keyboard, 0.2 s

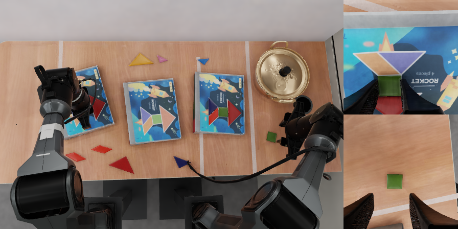R 382 776 94, -1 100 -2, -23 -2 -97, 44. L -204 815 172, 0 100 -5, -33 4 94, 28. Camera 853, 7 98 19, 100 -7 0

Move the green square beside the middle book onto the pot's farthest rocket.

L> a1 f1 x7
